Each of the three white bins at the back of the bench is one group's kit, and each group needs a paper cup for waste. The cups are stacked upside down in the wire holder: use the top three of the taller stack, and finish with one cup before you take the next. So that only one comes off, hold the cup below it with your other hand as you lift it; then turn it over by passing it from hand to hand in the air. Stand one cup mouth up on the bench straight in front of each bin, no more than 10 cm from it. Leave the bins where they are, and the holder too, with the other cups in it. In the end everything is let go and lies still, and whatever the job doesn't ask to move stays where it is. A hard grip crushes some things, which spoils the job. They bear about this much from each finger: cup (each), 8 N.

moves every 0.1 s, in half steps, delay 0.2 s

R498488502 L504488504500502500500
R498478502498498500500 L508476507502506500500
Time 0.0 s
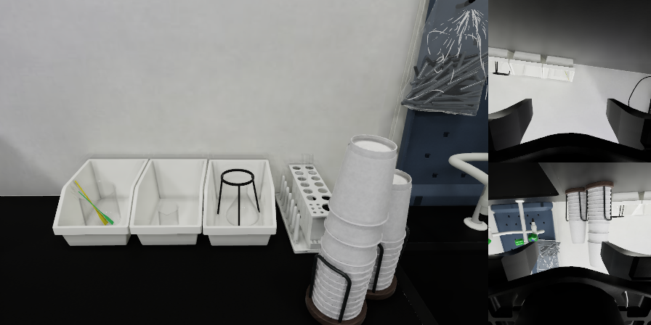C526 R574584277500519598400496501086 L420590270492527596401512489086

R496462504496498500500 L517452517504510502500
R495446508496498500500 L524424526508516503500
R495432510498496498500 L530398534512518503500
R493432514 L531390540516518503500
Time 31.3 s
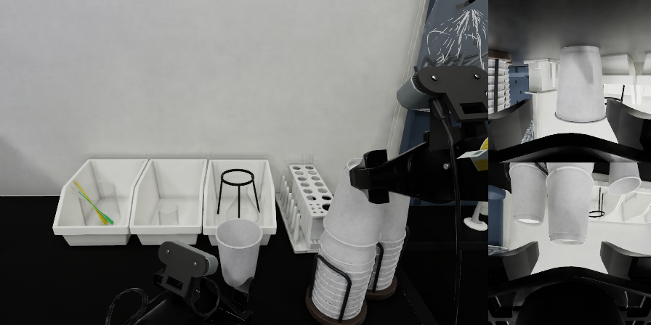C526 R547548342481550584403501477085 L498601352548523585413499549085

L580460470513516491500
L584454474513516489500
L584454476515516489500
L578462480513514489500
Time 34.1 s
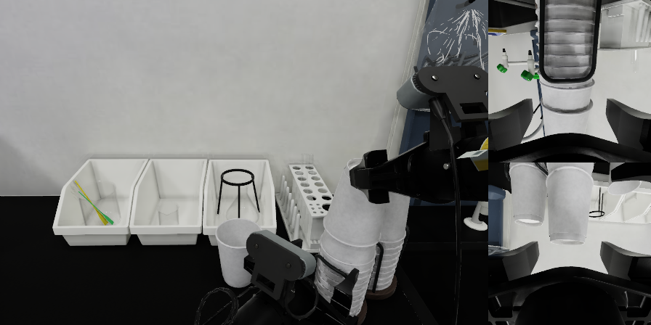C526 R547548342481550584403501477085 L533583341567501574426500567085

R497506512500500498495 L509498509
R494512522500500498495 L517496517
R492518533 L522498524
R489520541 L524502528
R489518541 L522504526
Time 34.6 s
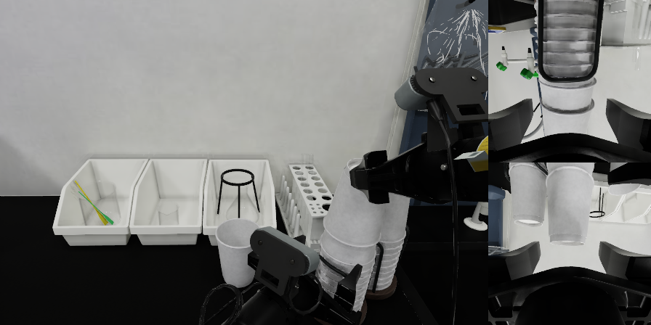C526 R547549343481550584403501477081 L535582343568500574426499568085

R489512537 L520502524
R492508531 L515500519
R492504525 L513498515
R492500522 L511496513
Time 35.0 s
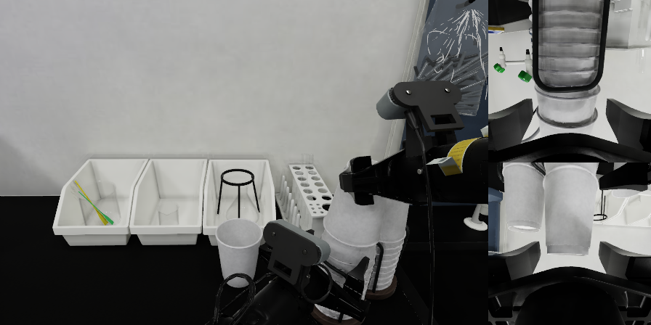C526 R546553349481551584403501478080 L539583347568500574426500568085

R493498520 L509496511
R493498518 L509496511
R495498516 L507494511
R495498516 L507494509
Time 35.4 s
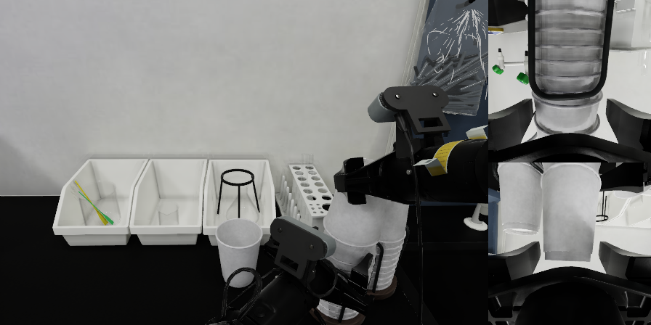C526 R545555352481551584403501478080 L541583350568501574426500568085

R493498518 L507492509
R495494514 L504492506
R495492510 L502494502
R496490506 L500494500
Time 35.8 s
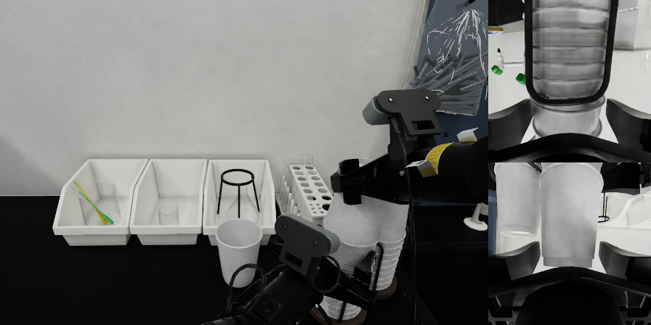C526 R544557354482552584403501478080 L543583351568501574426500568085

R496488504 L498494500
R496488504 L498494500
R496488504 L498494500
R496492502 L498494500
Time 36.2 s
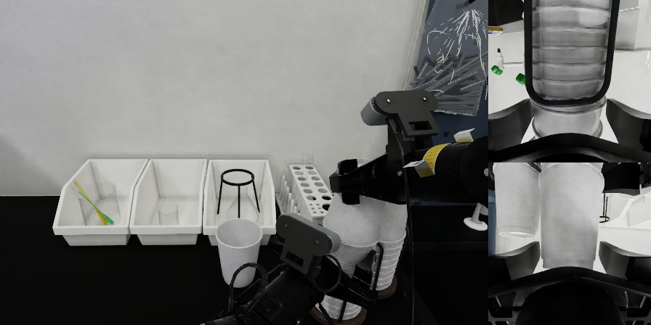C526 R544557355482551584403501478080 L543583351568501574426500568085

R496496500 L498496500
L498496500
L498496500
L498496500
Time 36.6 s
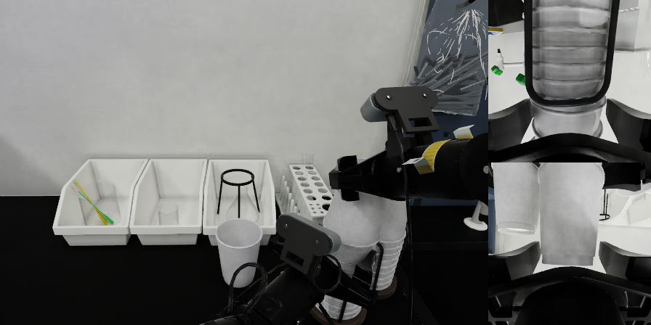C526 R544556355482551584403502478080 L543583351568501574426500568085

hold
hold
hold
hold
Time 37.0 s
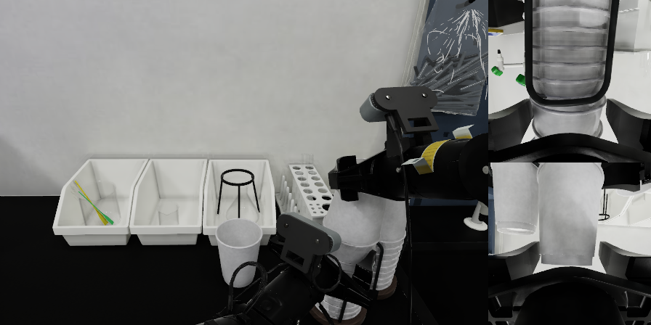C526 R544556355481550584403502478080 L543583351568502574426500568085

R502500500500500500495 L500498500502500498495
R500500500500500500495 L500498500502500498495
R500500500500500500495 L500498500502500500495
R502500500500500500495 L498498502502500500495
R500500500500500500495 L500498502
R500500500500500500495 L498498502502500498508
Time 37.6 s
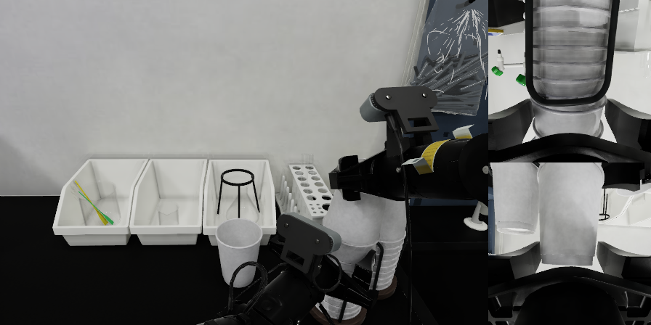C526 R544556355481550584403502478074 L543583351568502574426500568082

R500500500500500500495
R500500500500500500495
R500500500500500500495
hold
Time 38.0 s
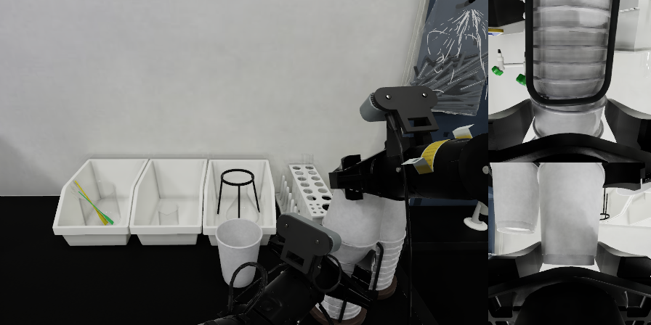C526 R544555355481550584403502478067 L543583351568501573427499568082

hold
R502500500500500500508
hold
hold
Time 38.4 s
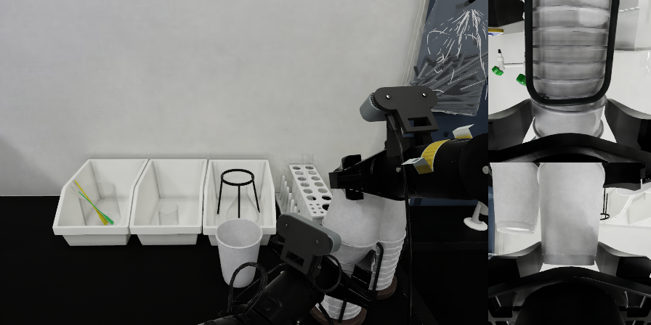C526 R544555355481550584403502478066 L543583351568501573427499568082

hold
R500488500
R500478498
R500448498
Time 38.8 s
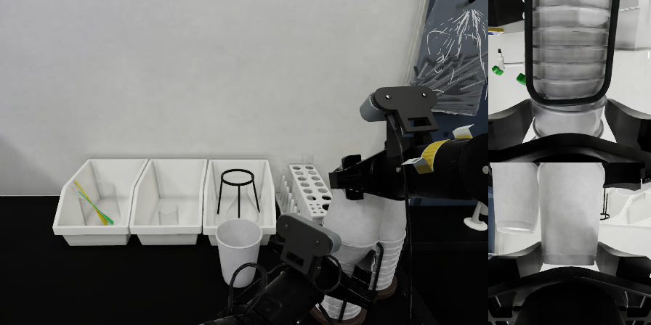C526 R544555355481550584403502477066 L543583351568501573427499568082

R502422498
R502400496 L502508500
R502392494 L500512500
R502424494 L500510500
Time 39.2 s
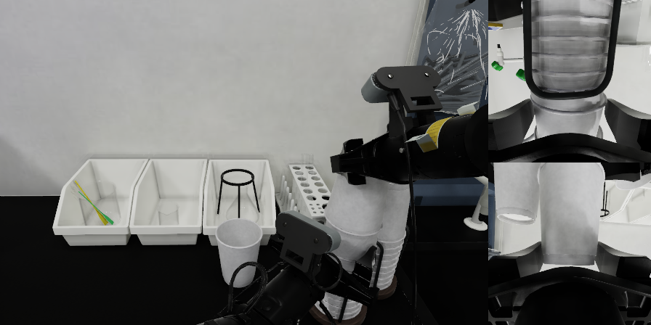C526 R544548356481551584403502477066 L543581351568498573427499568082

R502454494 L500508500
R504486498494500500500 L500506500
hold
R504506500
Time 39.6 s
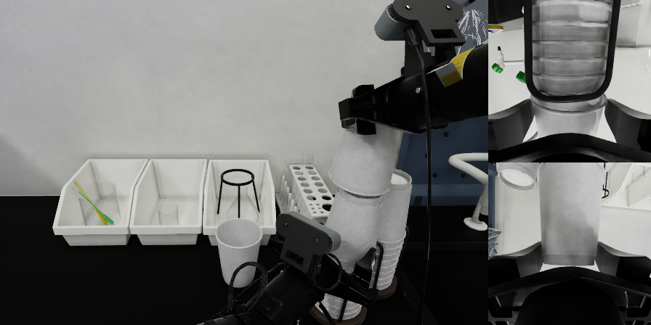C526 R543533355481548585403502477066 L543582351568500573427499568082

R502504500
hold
hold
hold
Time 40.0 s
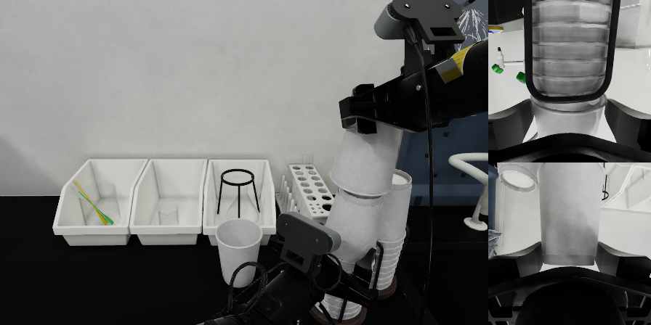C526 R544533355481550585403502477066 L543582351568500573427499568082

hold
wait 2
R498490500 L500500500500500500514
R496480500
R484476499504498504500 L493500491
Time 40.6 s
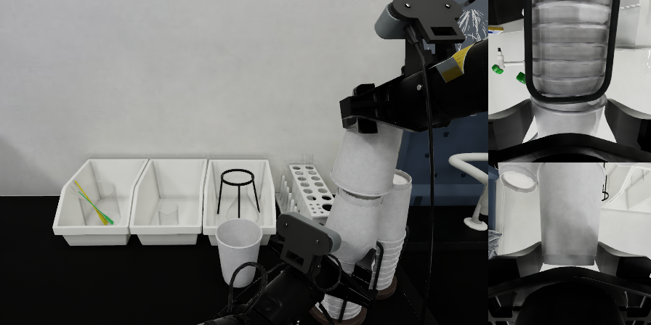C526 R544533355481550584403502477066 L543583351568500573427499568083

R474478500506496506500 L485502483
R462486501505496514500 L466498465
R454490503505496520500 L453494452
R450490504506498527500 L441478454498498494500
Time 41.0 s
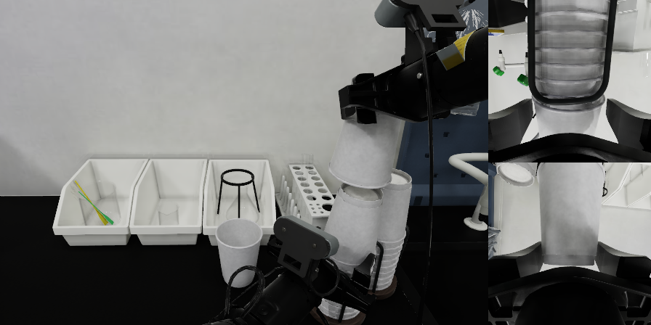C526 R542530356480549585403501477066 L541584349568502573427499568085

R448492504504500528500 L435458459497496488500
R448496502504500530500 L430442473493494479500
R450500502502500530500 L427440485488492475500
R450500500502500530500 L424444490484492473500
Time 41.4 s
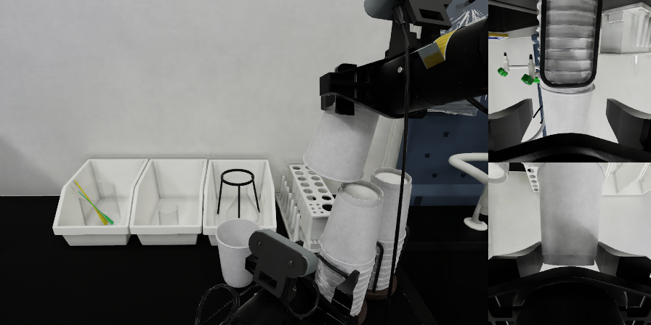C526 R535529356474544586404488476066 L532583341567504574426501567085

R450500500502498532500 L426450491482492473500
R450500498502498532500 L427456487482492473500
R450500498502498532500 L427460483484492473500
R450500496502500534500 L427466481482492473500
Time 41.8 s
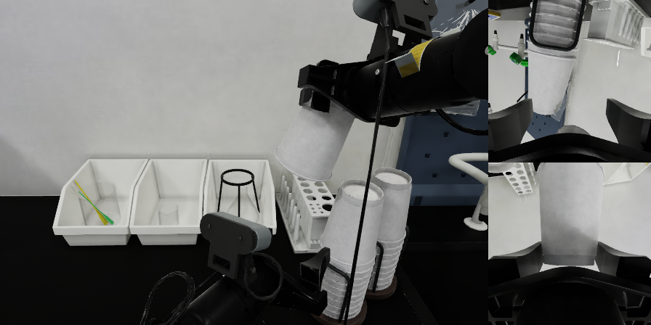C526 R528529356468539586406473477066 L520573339564502577424517562085

R450502496500500534500 L427468481482490473500
R452502495500500534500 L431466485480488466500
R452502493500498534500 L433466487479486464500
R453502491499498536500 L440468492475486460500
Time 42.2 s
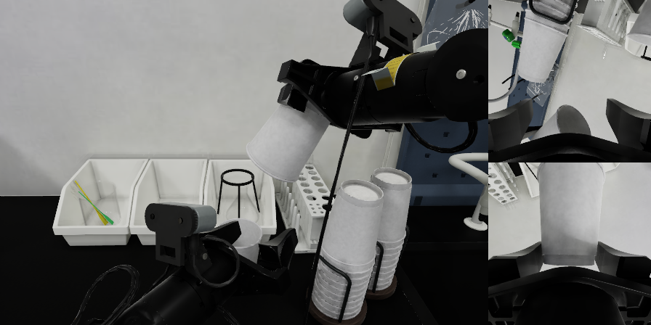C526 R521530356462534586412457478066 L508565335559500581424533556085

R453502491499500536500 L448474494475486460500
R455502489499500538500 L460484497473486460500
R457502489499500538500 L466492500471488460500
R459506487501502538500 L474498502471490460500
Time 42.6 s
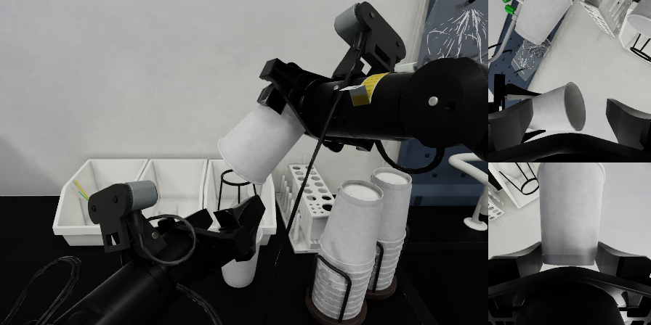C526 R513531355456528585422440480066 L497555333551496586430556545085

R459506485499502540500 L482500501471494460500
R461508483499502540500 L490504499473496460500
R465508481501502538500 L498506498473498460500
R469510480501504540500 L502510498473498460500
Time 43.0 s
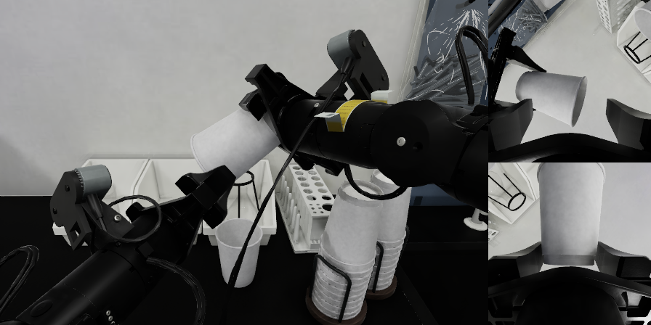C526 R507534354453521586437424484066 L490549333543495590444577531085

R472512478499506540500 L506510498475500460500
R480514476499508540500 L508510501477502462500
R486516477499510538500 L512510501477502464500
R492514477500508534500 L514510501479504464500
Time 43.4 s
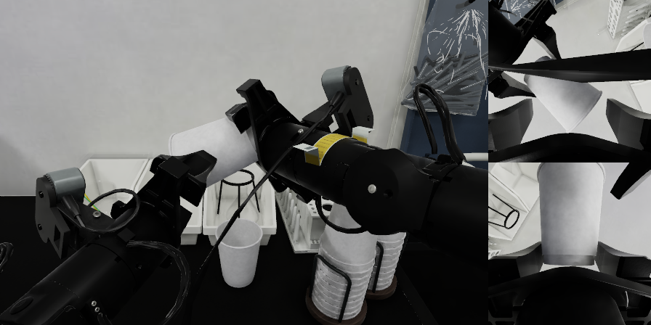C526 R501538351452513587454412488066 L488546332538496592465592518085

R496510478500508532500 L516510501478504466500
R497506480500506530500 L518510501478504466500
R499504480498506526500 L518510499480504468500
R499502482498504524500 L520514501485504481500
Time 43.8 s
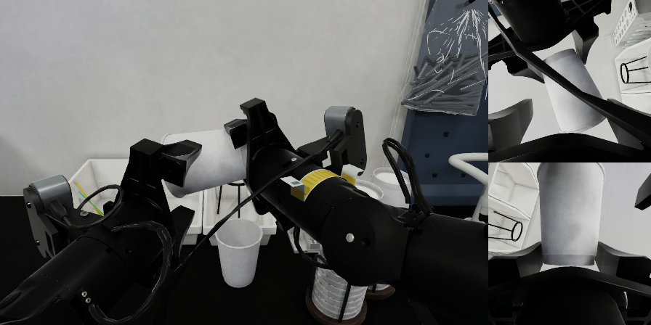C526 R500543348455507589473404494066 L486544331536497593487599508085

R501502482498504524500 L522518502489506491500
R501500482498502524500 L524522504492506501500
R501500482498502522500 L524524504494506504500
R501498482501502518500 L524524506496506506500
